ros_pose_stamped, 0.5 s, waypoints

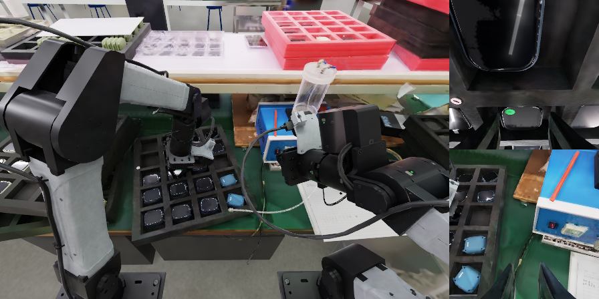R 240 -147 172, 74 24 -62, 31 -95 0, 23. L 302 137 42, -7 25 -96, -96 -27 0, 44. Camera -62 2 516, 69 -2 -72, -1 -100 1
right_pose: {position: {x: 0.2400, y: -0.1474, z: 0.1722}, orientation: {x: -0.890, y: -0.143, z: -0.428, w: 0.067}}
right_gripper: {position: 0.0231}
left_pose: {position: {x: 0.3017, y: 0.1368, z: 0.0419}, orientation: {x: -0.790, y: 0.599, z: 0.107, w: 0.080}}
left_gripper: {position: 0.0444}

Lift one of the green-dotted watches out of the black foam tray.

right_pose: {position: {x: 0.2401, y: -0.1473, z: 0.1724}, orientation: {x: -0.892, y: -0.141, z: -0.425, w: 0.067}}
right_gripper: {position: 0.0241}
left_pose: {position: {x: 0.3014, y: 0.1376, z: 0.0339}, orientation: {x: -0.788, y: 0.600, z: 0.112, w: 0.080}}
left_gripper: {position: 0.0452}
